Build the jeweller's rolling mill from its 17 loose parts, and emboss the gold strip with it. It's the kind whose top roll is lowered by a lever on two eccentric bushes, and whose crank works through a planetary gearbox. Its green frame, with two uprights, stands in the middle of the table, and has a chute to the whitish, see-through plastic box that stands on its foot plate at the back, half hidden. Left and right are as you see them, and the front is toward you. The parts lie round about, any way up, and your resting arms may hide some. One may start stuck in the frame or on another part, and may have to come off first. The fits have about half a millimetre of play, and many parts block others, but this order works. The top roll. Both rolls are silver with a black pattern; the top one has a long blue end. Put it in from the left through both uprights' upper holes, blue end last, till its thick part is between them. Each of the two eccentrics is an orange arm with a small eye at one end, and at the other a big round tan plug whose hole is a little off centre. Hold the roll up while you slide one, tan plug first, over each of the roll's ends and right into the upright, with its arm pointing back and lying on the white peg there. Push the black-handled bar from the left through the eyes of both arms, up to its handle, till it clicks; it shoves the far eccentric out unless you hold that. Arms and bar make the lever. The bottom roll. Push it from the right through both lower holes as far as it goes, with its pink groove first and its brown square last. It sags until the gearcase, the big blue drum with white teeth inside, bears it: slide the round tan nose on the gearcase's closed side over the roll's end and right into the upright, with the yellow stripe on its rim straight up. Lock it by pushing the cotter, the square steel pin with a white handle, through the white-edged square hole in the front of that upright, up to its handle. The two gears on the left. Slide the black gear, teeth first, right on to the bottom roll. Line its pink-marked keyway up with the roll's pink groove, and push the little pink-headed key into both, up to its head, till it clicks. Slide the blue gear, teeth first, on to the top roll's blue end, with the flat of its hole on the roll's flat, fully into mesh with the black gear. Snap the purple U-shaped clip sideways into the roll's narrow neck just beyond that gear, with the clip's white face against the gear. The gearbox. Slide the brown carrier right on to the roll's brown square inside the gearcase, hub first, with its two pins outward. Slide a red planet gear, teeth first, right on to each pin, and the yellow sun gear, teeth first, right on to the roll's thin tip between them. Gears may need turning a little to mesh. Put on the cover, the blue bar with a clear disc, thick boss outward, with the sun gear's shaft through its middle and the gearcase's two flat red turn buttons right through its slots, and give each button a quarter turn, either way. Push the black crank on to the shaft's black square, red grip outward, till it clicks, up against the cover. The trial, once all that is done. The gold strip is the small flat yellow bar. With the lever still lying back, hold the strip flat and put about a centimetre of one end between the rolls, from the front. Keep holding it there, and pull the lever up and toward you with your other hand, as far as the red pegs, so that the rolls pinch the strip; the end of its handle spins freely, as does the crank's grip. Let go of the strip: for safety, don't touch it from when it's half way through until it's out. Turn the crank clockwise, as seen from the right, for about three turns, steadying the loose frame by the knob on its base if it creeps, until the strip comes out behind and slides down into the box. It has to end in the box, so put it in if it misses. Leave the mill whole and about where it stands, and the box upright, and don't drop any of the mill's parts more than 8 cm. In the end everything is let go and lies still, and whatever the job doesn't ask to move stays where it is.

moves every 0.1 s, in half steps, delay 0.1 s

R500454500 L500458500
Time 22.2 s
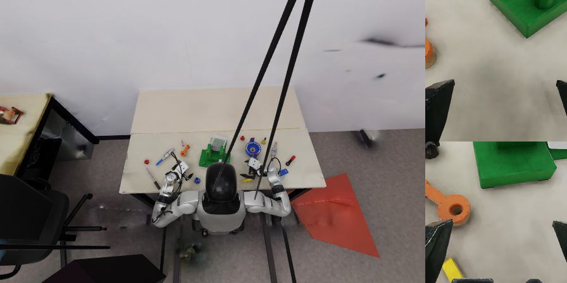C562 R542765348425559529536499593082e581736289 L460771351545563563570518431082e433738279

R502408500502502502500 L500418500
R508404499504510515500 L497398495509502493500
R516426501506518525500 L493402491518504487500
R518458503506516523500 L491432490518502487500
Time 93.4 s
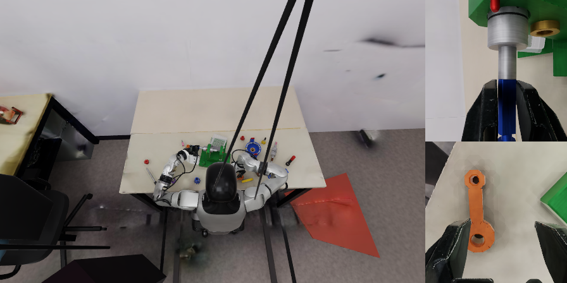C562 R531766342481598489449500586052e576718323 L477747376565539565491589455014e432736303

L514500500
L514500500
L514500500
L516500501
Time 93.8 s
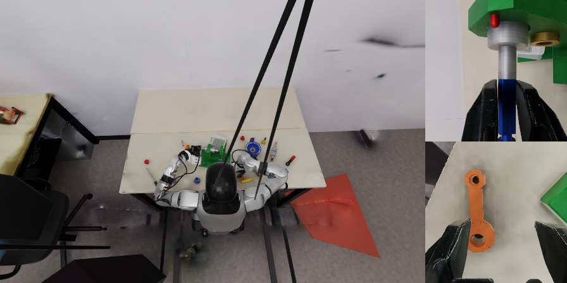C562 R531766342481598489449500586052e576718323 L480748376565539565492589455014e433737304

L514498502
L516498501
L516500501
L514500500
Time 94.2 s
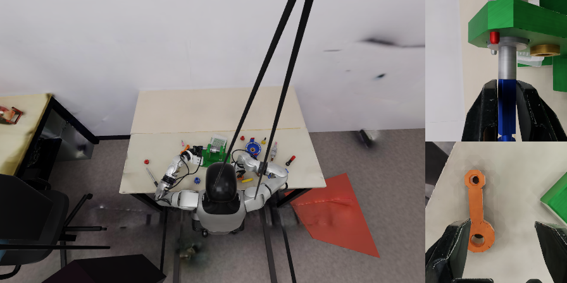C562 R531766342481598489449500586052e576718323 L482748375565539565492589455014e434738304

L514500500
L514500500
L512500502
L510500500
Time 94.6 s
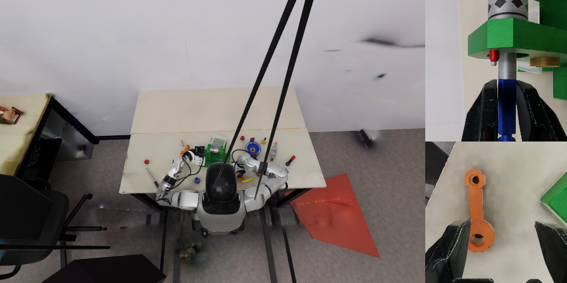C562 R531766342481598489449500586052e576718323 L485748375565539565492589455014e434739304

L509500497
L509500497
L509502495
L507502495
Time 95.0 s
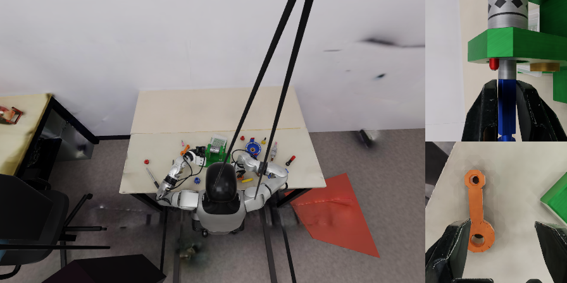C562 R531766342481598489449500586052e576718323 L486748375564539566492589455014e435740304

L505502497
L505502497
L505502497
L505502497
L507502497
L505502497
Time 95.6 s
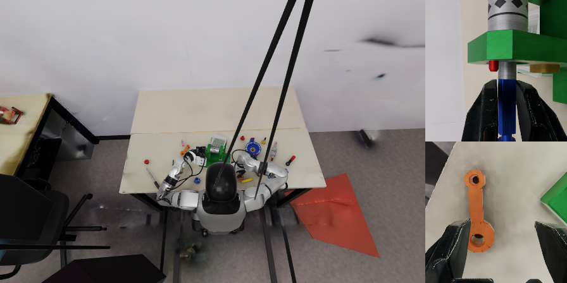C562 R531766342481598489449500586052e576718323 L486748374564539566492589455014e435740304

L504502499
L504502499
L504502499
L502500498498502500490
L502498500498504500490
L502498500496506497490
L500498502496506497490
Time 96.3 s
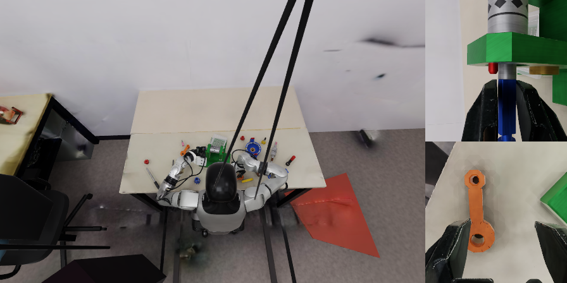C562 R531766342481598489449500586052e576718323 L486748374565539565492589455014e435740304

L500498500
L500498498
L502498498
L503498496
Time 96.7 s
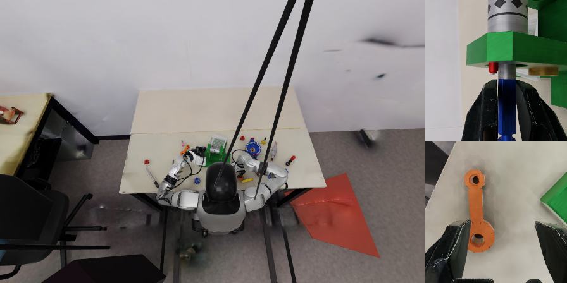C562 R531766342481598489449500586052e576718323 L486748374566539564492588453014e435739305

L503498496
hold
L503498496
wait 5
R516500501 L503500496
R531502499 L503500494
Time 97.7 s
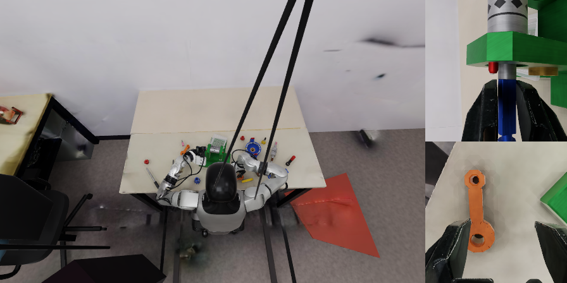C562 R531766342481598489449500586052e577718322 L486748374566539564493588453014e435739305

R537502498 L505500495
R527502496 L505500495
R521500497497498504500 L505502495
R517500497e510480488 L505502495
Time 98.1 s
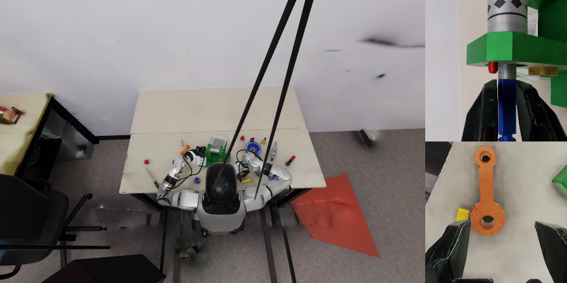C562 R537766342481598490449499586052e580715318 L486748374566539564493588453014e435740305

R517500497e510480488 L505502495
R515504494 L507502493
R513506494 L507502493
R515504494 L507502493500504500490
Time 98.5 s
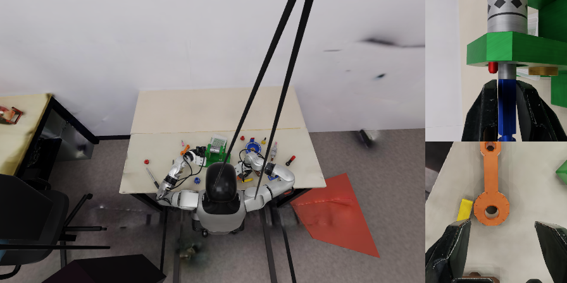C562 R540765342481598490449498586052e582713316 L486748374566539564493588454014e435740305

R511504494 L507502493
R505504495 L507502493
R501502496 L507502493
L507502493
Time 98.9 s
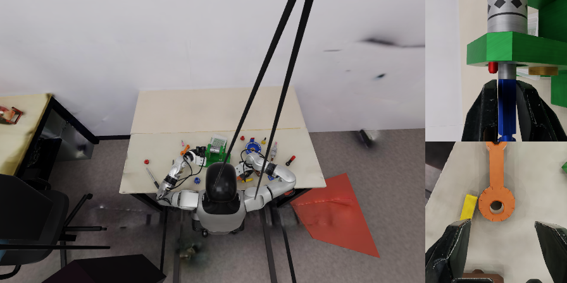C562 R541766342481598489448499586052e583712315 L486748374566539564493588454014e435740305

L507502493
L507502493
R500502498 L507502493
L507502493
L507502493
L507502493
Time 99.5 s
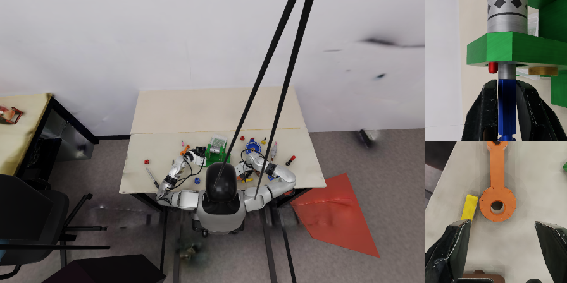C562 R541766342480597489449499586052e583713315 L486748374566539564493588454014e435740305

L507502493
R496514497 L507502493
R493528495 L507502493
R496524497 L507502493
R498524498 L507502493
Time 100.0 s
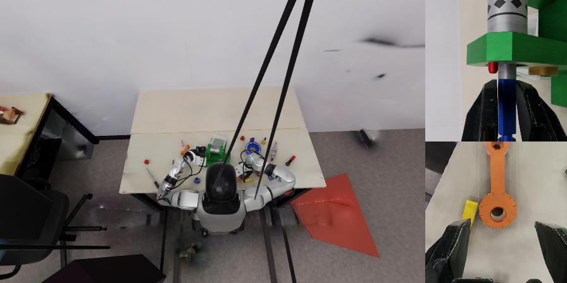C562 R540769341479597488449500586052e582714315 L486748374566539564493588454014e435740305

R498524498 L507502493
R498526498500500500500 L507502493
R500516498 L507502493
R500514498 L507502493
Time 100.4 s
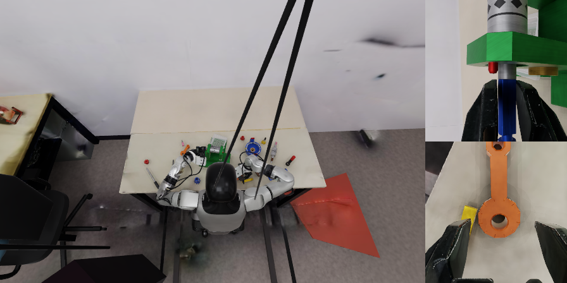C562 R540772341479597488449500586052e582716315 L486748374566539564493588454014e435740305

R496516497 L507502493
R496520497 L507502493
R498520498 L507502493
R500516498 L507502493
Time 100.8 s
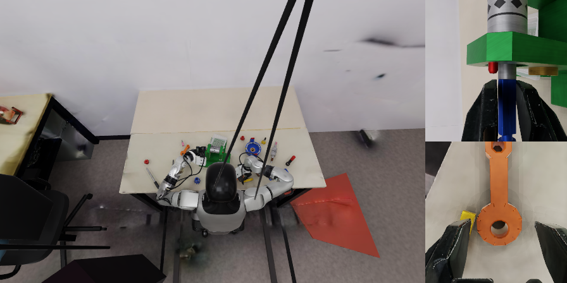C562 R539774340479597488449499586052e582717315 L486748374566539564493588454014e435740305

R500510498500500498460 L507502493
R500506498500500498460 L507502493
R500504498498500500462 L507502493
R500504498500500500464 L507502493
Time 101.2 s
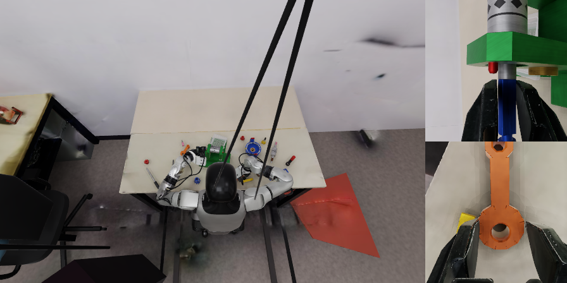C562 R539775340479597488449499586037e581718315 L486748374566539564493588454014e435740305

R500504498500500500464 L507502493
R500504498500500498464 L507502493
L507502493
L507504493
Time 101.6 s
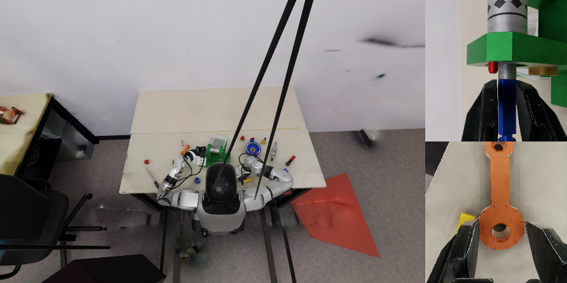C562 R539775340479597488449499586037e581718315 L486748374566539564493588454014e435740305

R500504498 L507502493
L507502493
L507502493
L507502493
L507502493
L507502493
R500490498 L507502493
R500478498 L507502493
R498466498 L507502493
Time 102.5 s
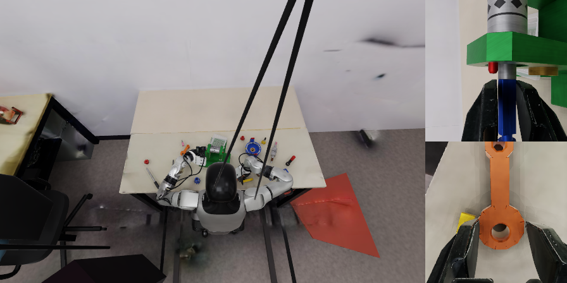C562 R539775340479597488450500586037e581717315 L486748374566539564493588454014e435740305

R498460500 L507502493
R483462505498514510490 L507502493
R468464509499528518490 L507502493
R461466512496536524490 L507502493
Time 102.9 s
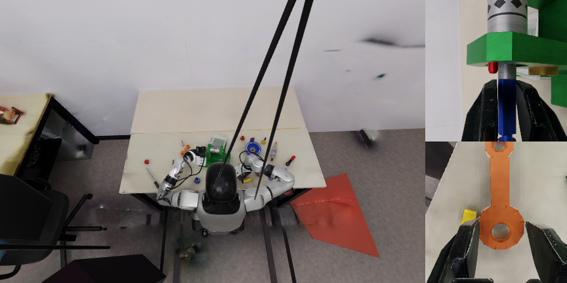C562 R538769341476596489454499589037e582715315 L486748374566539564493588454014e435740305

R459466513496538526490 L505504493
R461466514493538527490 L507502493
R463464514491536527490 L507502493
R469464513489534529490 L507502493
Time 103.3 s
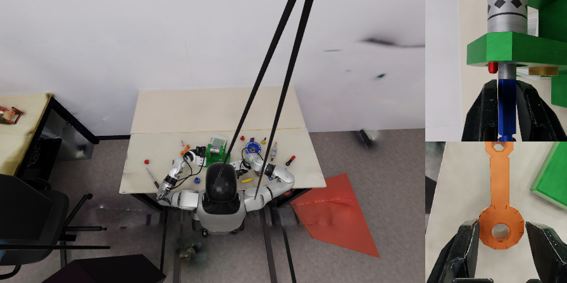C562 R532763343460591493476496597037e582715315 L486748374566539564493588454014e435740305

R471462513487534528490 L507502493
R479462515485534530490 L505502493
R483460517484532532490 L507502493
R489460516482528533490 L507502493
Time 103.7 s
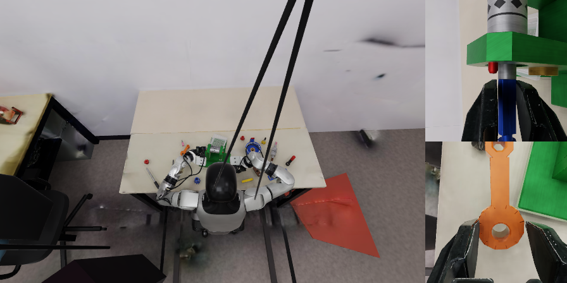C562 R527757344442581496498504600037e582716314 L486748374566539564493588454014e435740305

R493458517480526533490 L505502493
R501458516478522533490 L507502493
R505458517478518535490 L507502493
R509458516476516536490 L507502493
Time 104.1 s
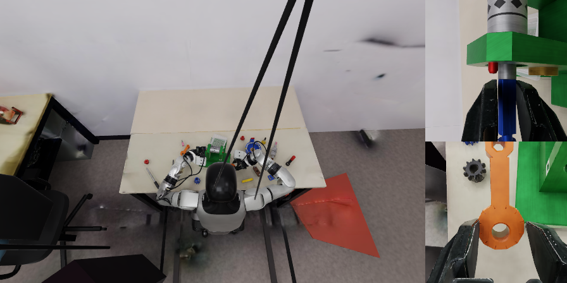C562 R526752346428570496510517598037e583717312 L486748374566539564493588454014e435740305

R511458516476514536490 L507502493
R511460516476514536490 L507502493
R512462514474514536490 L505504493
R510466514474514536490 L507502493
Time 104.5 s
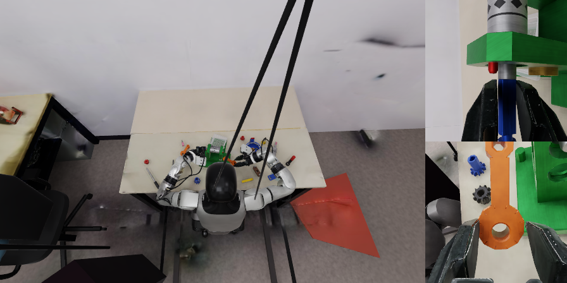C562 R528746349414550493514537592037e583719311 L486748374566539564493588454014e435740305

R508468515474514536490 L507502493
R506474515472514536490 L507502493
R503476517470514535490 L507502493
R499484518470516533490 L505502493
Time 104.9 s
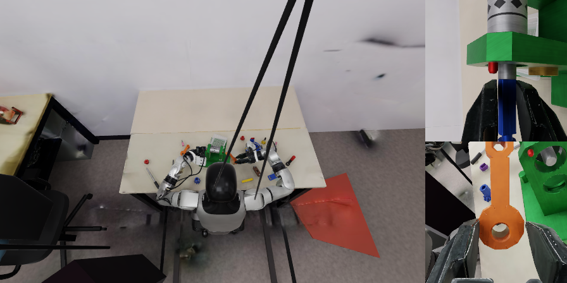C562 R529743351405530495513555583037e583722311 L486748374566539564493588454014e435740304

R497490520470518531490 L507502493
R492496521471520529490 L507502493
R490500525471522528490 L507502493
R487502526471524528490 L507502493
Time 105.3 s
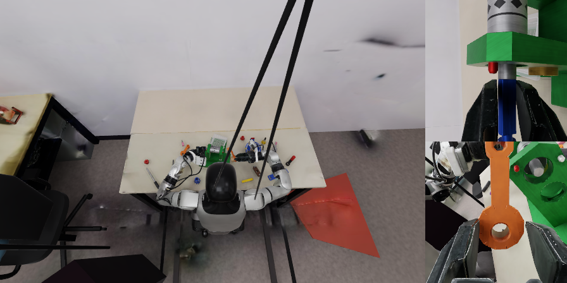C562 R527743354401515501512569571037e581726312 L486748374566539564493588454014e435740304

R485504528473526526490e485540493 L507502493
R483504528473528526490e484542489 L505502493
R485504530476530524490 L505502493
R487500528478528523490 L507502493
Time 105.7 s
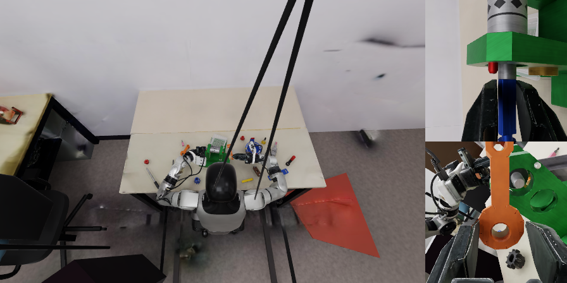C562 R524745358401502517511583555037e578732310 L486748374566539564493588454014e435740304

R485500526480524521490 L507502493
R486498520485520518490 L507504493
R492494511492510511490 L507502493
R492494509494508509490 L505502493
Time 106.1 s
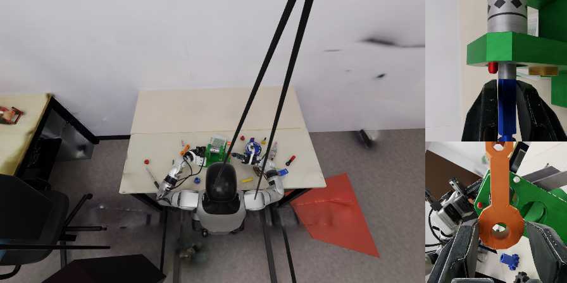C562 R521747362406495533510590542037e575738308 L486748374566539564493588454014e435740304

R488494508494508509490e483524493 L505502493
R488496512492512513490e477530490 L507502493
R490498510492512511490 L507502493
R492498509493510507490 L507502493
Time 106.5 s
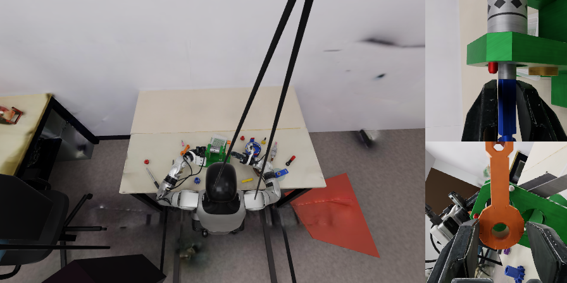C562 R520748364409492540508593536037e573742307 L486748374566539564493588454014e435740304

R491492503497504506490 L507502493
R492490499 L505502493
R494490497 L505502493
R492490497 L507502493
